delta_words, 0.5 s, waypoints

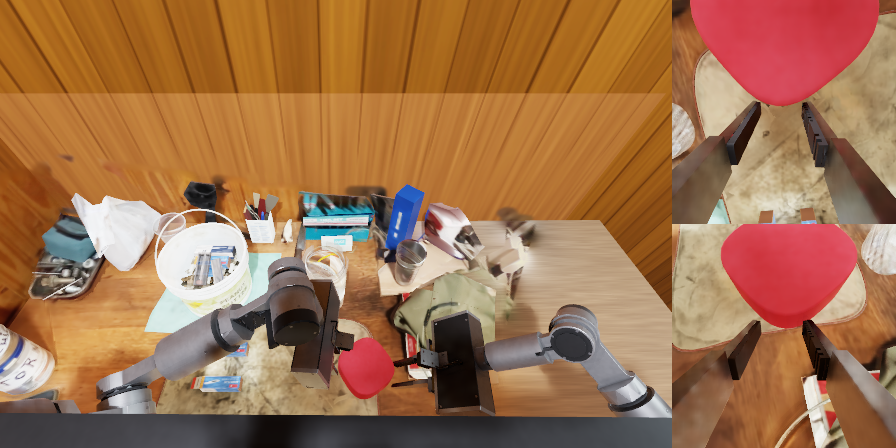R 130 666 204, -65 76 9, 15 1 99, 35. L 3 660 229, 21 98 -3, -12 0 -99, 35. Base. Head 0 48. Camera 760, 1 74 67, 100 -1 0

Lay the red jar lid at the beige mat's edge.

R right 8 down 54 near 20 tipaway 0 close 1 L right 8 down 54 near 20 tipright 2 open 1 B500500500 E500499
